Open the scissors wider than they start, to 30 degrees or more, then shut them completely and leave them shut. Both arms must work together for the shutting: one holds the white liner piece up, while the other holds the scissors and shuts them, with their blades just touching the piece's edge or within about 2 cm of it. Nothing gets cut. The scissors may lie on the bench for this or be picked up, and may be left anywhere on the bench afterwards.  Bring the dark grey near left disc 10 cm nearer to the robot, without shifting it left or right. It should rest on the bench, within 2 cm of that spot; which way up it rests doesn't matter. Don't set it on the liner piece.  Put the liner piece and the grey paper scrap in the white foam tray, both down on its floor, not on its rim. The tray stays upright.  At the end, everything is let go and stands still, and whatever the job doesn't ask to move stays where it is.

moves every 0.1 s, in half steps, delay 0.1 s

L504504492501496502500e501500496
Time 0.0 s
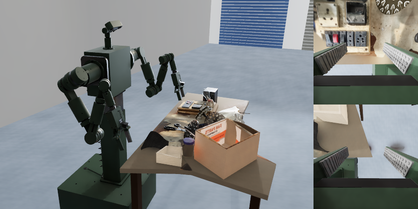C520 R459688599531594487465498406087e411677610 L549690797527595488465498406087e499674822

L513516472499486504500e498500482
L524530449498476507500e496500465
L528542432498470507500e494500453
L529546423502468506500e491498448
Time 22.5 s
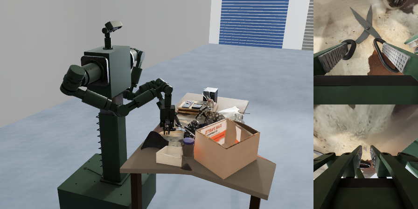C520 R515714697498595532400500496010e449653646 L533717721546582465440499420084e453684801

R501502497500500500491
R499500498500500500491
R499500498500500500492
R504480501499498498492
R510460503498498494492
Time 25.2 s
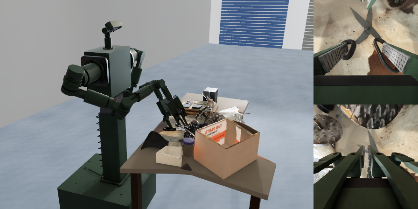C520 R549708708549586512421550465008e454644645 L533717721546582465440499420084e453684801

R498516501e498506494
hold
hold
hold
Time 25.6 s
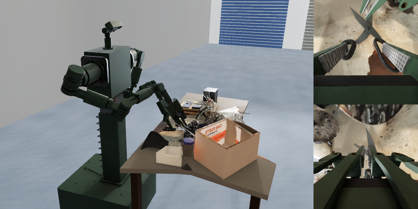C520 R549710708549586512421550464008e453645644 L533717721546582465440499420084e453684801

hold
L498500501500500500491
L498498501500500500491
L496494501500500500483
L494494502500500500489
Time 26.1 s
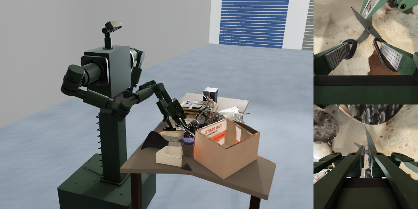C520 R549710708549586512421550464008e453645644 L533716721546581465440500420073e452684801

L492490503500500500484
L493490505500500500491e486496490
L497492503500500500486e486496490
L496494501500500500492
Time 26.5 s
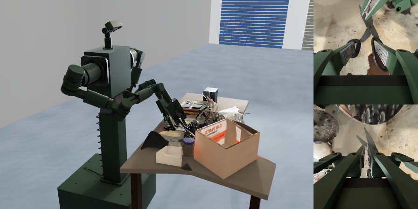C520 R549710708549586512421550464008e453645644 L532714722546582465440500420053e451683800

L498496501500500500485
L498496501500500500492
L498496501500500500486
L498496501500500500492
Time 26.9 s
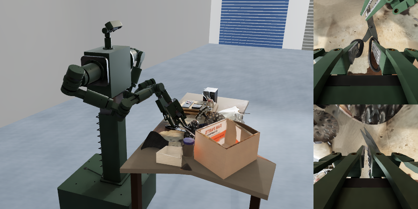C520 R549710708549586512421550464007e453645644 L532713722546582465440500420034e450683799

L498496501500500500483
L500498500500500500488
L500500500500500500489
L500500500500500500489
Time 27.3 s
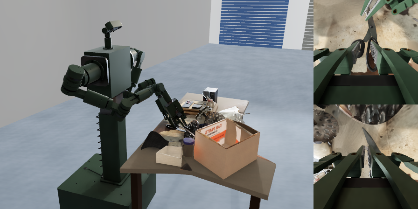C520 R549710708549586512421550464007e454645644 L531713722546582465440499420028e450683799

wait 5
R488480496
R476460492
R471448466501504502493
R467442440499506504493
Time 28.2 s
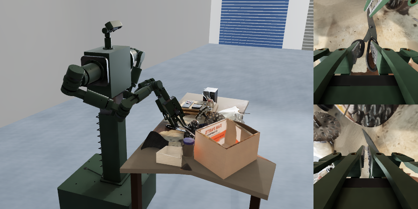C520 R544702704548587511420549465008e453646640 L531713722546582465440499420028e450683799

R467442427499506504493e491518463
R467442421502508506493e486522469
R464446424502508506493
R465444423499508504493
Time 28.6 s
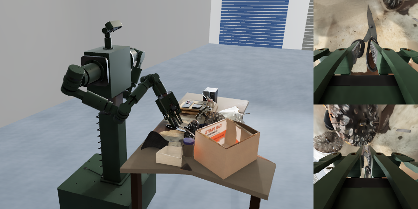C520 R537691689545589509417546469008e453647632 L531713722546582465440499420028e450683799

R467442421500508506493
R469442420500508506493
R467442423502508506493e499502485
R467442423502508506493e497504492
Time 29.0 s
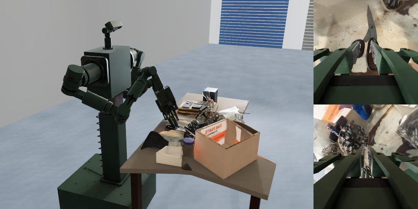C520 R528677669541591506412541475008e453645623 L531713722546582465440499420028e450683799

R466446425500508506493
R467444421499508504493
R467442421501508504493
R467442423500508506493e510478486
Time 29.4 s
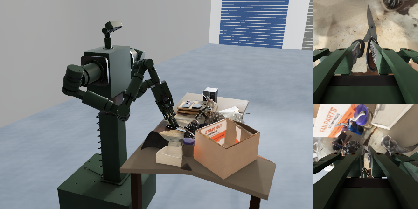C520 R520665651537593504409537481008e454642618 L531713722546582465440499420028e450683799

R469444426500508506493e512478491
R469448433501506504493
R478460446501504502493
R486472462501504502493
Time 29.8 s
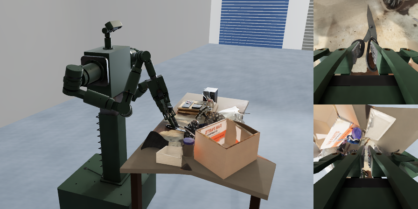C520 R513655638533594502407533485008e456638615 L531713722546582465440499420028e450683799

R493486481
R499496498
Re502502510
hold
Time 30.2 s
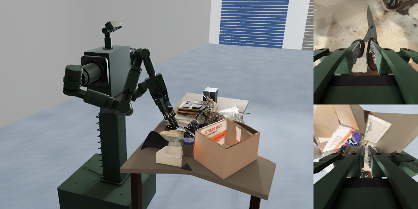C520 R512652634533594501406533487008e456636613 L531713722546582465440499420028e450683799

hold
hold
hold
R507524491501504504493e496512499
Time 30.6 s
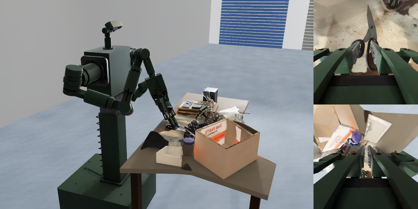C520 R512652634533595502406533487008e456637614 L531713722546582465440499420028e450683799

R525584470505516513493e479540495
R532654437506526521493e460568489
R518696410501530525493e447580490
R495692406496526523493e446572492
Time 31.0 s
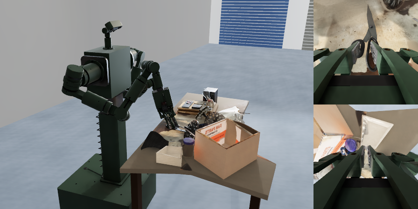C520 R518682621520598500402520505008e450647612 L531713722546582465440499420028e450683799

R482630434495514517493e462546495
R487550475496504508493e487516498
R497508497
hold
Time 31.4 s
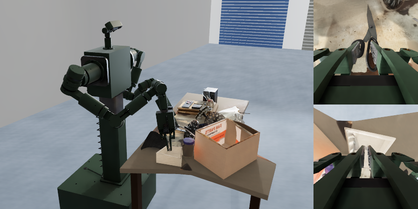C520 R516698613513599496401513510008e444655611 L531713722546582465440499420028e450683799

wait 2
R500512500
R500524500
R500528500
R500528500
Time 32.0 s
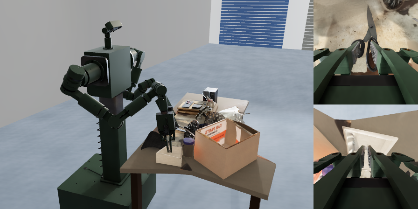C520 R516702613513599496401514510008e442656612 L531713722546582465440499420028e450683799

R500528500500498500493
R500528500
R498524501500498500493
R498522501
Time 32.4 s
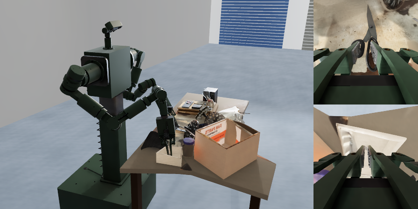C520 R516708613513599496401514509008e440659612 L531713722546582465440499420028e450683799

R500522500
R500512500501498502514
R498502501500498500511
R500500500500500500509
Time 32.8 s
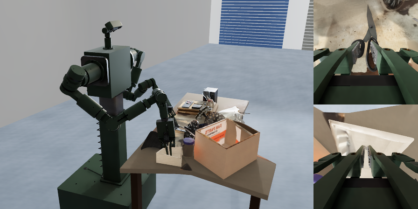C520 R517711613514599496401514508016e439660612 L531713722546582465440499420028e450683799

hold
hold
hold
hold
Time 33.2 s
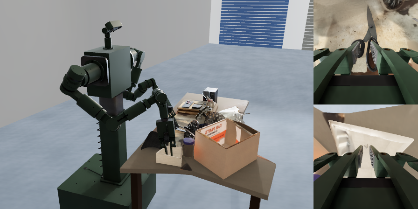C520 R516711613513599497401513508017e440659612 L531713722546582465440499420028e450683799

R500478500
R500454500
R501438508499504498500
R500428517501510497500
R497428539505520496500
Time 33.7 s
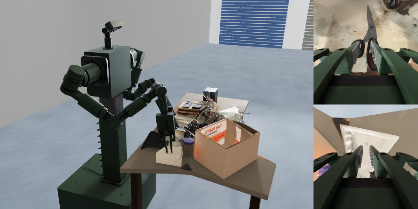C520 R516698615513599496402513512017e444656614 L531713722546582465440499420028e450683799

R493430558509530495500
R494432564509530495500
R494432564509530495500
R494432564508532493500e525482563
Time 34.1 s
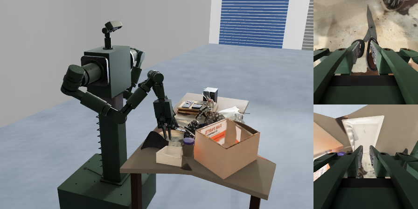C520 R514683628516599499408515537017e449651623 L531713722546582465440499420028e450683799

R494434564508530493500e524480566
R494438564509528495500
R493438558509528495500
R495454544507520495500
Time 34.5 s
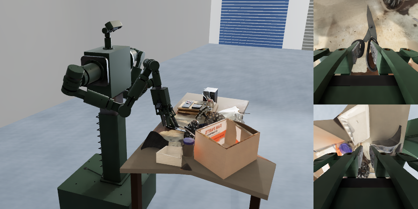C520 R512671640520598501419516556017e454647633 L531713722546582465440499420028e450683799

R498470530503514497500
R498484513502506499500
R499496504
hold
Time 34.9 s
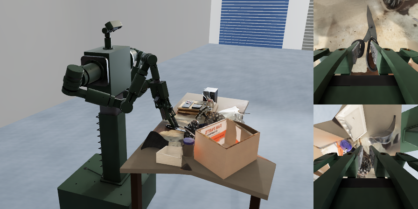C520 R511665645522598501424516563017e456644639 L531713722546582465440499420028e450683799

hold
R503506503500504500500e498502501
R513520512503510501500e495508504
R522540524504520501500e490516508
R528558535507528502500e484524510
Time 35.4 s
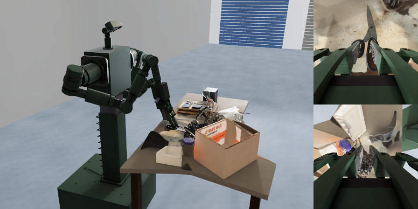C520 R514670648522598502431515570017e454646639 L531713722546582465440500420028e450683799

R530574542508532504500e481528511
R531586548507536502500e477532513
R526596552509538501500e473534514
R519600553510538503500e474532516
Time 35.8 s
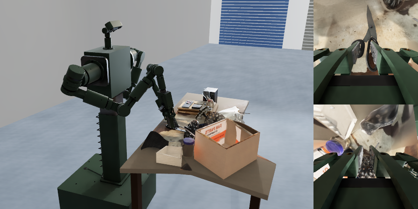C520 R521685657522598502450509586017e451651642 L531713722546582465440500420028e450683799

R515596552510536503500e476528515
R509588548510532503500e478524515
R504576539508526504500e480520514
R500558530505520502500e484514510
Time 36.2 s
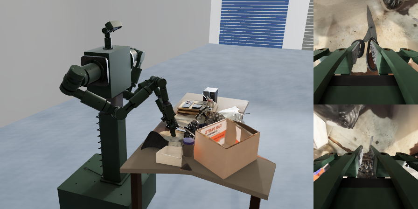C520 R525705668521598504474502597017e445657645 L531713722546582465440500420028e450683799

R500534517503512501500e491510505
R499512504e496504501
hold
hold
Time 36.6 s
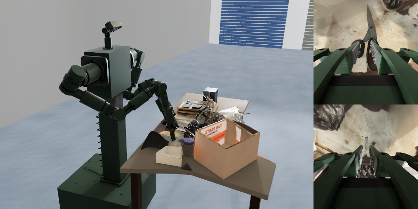C520 R525712672521598504482500598017e444659646 L531713722546582465440500420028e450683799

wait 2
R501502502
R503502501
R504502501
R503502501500502500500
R500502500
R500504500e503500484
